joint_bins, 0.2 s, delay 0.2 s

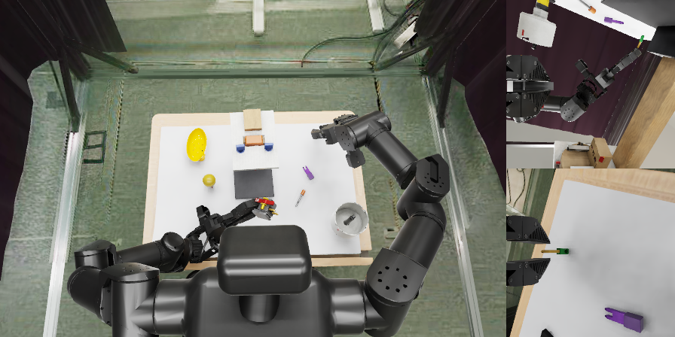R joints -63 -41 78 -64 107 -46 3, 596 -246 62, 45 21 -87, -43 90 0, 22. L joints -22 46 -84 -89 134 15 -56, 297 -11 163, 41 -86 29, 21 40 89, 12. Camera 3 16 1334, 34 -1 -94, -2 -100 1

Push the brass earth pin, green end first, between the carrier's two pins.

128 128 128 127 128 128 128 49 128 128 128 128 128 128 128 0
